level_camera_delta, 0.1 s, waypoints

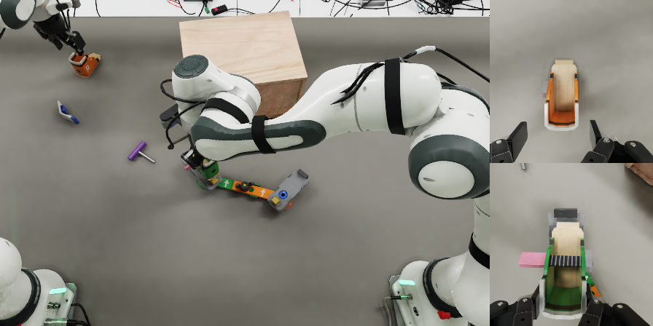R -85 894 393, 2 99 -13, 71 8 70, 49. L -548 913 792, 2 100 6, 94 0 -33, 74. Camera 1028, 2 92 40, 100 -2 0

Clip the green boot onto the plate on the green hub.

R492504506499498500460 L500499500500500500501
